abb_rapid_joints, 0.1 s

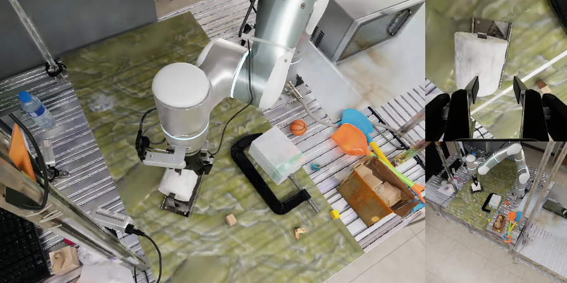R joints 35 -19 0 111 1 39 -19, 243 -518 157, 0 0 -100, 61 79 1, 51. Camera 536 -654 1003, -37 26 -89, 49 87 5
MoveAbsJ [35.4,-18.6,0.3,111.2,1.4,39.4,-18.8], vmax, fine, tool0;
g_MoveTo 50.8;

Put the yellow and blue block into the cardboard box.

MoveAbsJ [39.9,-19.7,1.1,111.9,0.6,41.3,-24.0], vmax, fine, tool0;
g_MoveTo 50.6;
